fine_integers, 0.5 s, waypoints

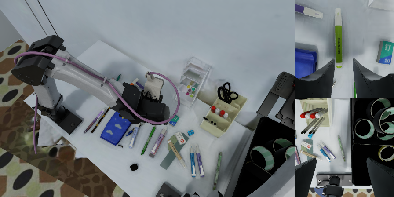R 281 -354 318, 49 -1 -87, 1 -100 1, 87. L 238 -19 61, 73 7 -68, 18 -98 10, 30. Camera -36 -187 717, 40 28 -87, 58 -82 0
28068,-35366,31758,30288,212,7947,8700,23751,-1920,6050,28469,3227,12422,2998

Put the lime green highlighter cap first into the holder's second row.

28082,-35366,31770,30286,208,7959,8700,23454,-1369,4045,29043,2973,12314,3036
